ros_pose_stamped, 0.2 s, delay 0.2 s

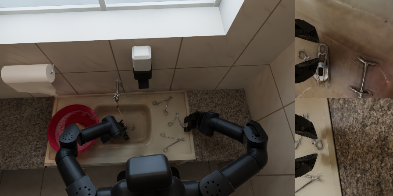R 386 -279 27, 5 26 -96, -98 20 1, 38. L 381 140 -68, 7 -12 -99, 89 46 1, 42. Camera 70 -10 1346, 38 -2 -92, -8 -100 -1
right_pose: {position: {x: 0.3859, y: -0.2795, z: 0.0267}, orientation: {x: -0.627, y: 0.768, z: 0.087, w: 0.100}}
right_gripper: {position: 0.0384}
left_pose: {position: {x: 0.3811, y: 0.1401, z: -0.0678}, orientation: {x: 0.520, y: 0.852, z: -0.034, w: 0.061}}
left_gripper: {position: 0.0417}

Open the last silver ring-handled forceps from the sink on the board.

right_pose: {position: {x: 0.3882, y: -0.2827, z: 0.0544}, orientation: {x: -0.626, y: 0.768, z: 0.083, w: 0.104}}
right_gripper: {position: 0.0398}
left_pose: {position: {x: 0.3811, y: 0.1402, z: -0.0678}, orientation: {x: 0.520, y: 0.851, z: -0.034, w: 0.061}}
left_gripper: {position: 0.0421}
